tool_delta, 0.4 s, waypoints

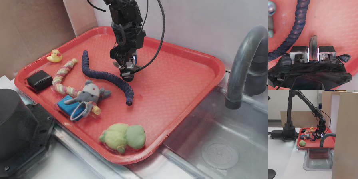R -63 301 428, 0 100 0, 14 0 99, 15. Camera 323, -12 65 75, 98 18 0

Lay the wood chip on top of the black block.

R511497454501501499485
